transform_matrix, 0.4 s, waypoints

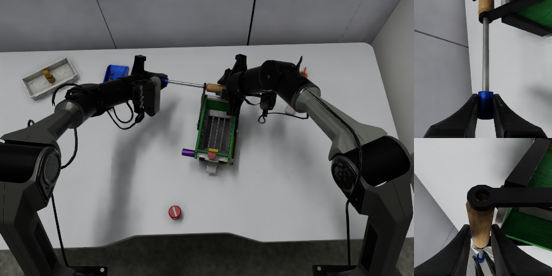R 464 -35 123, 39 44 -80, -92 17 -36, 22. L 494 123 115, 54 -64 -54, -63 12 -77, 17. Camera 9 2 853, 40 0 -92, -1 -100 -1
right matrix: 0.023 -0.919 0.395 0.464 -0.880 0.168 0.444 -0.035 -0.474 -0.358 -0.804 0.123; gripper: 0.022
left matrix: -0.559 -0.626 0.544 0.494 -0.758 0.120 -0.641 0.123 0.336 -0.771 -0.541 0.115; gripper: 0.017

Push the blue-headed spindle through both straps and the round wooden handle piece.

right matrix: 0.023 -0.919 0.393 0.463 -0.879 0.169 0.447 -0.035 -0.477 -0.355 -0.804 0.123; gripper: 0.000
left matrix: -0.577 -0.624 0.528 0.492 -0.741 0.127 -0.659 0.113 0.344 -0.771 -0.535 0.115; gripper: 0.000
